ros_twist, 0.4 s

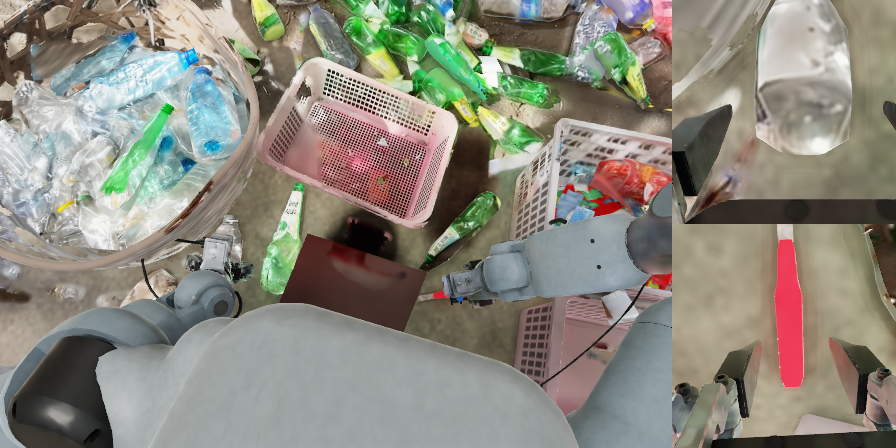R 279 -225 63, 0 0 -100, 90 43 0, 48. L 187 311 68, 31 21 -93, 16 -97 -17, 93. Camera 100 24 1209, 20 6 -98, 28 -96 0

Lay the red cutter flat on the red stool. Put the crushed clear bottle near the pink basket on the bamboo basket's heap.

right_twist: {linear: {x: 0.003, y: -0.014, z: -0.091}, angular: {x: 0.00, y: 0.00, z: 0.00}}
right_gripper: {position: 0.048}
left_twist: {linear: {x: 0.008, y: 0.016, z: -0.082}, angular: {x: 0.01, y: 0.01, z: 0.02}}
left_gripper: {position: 0.092}
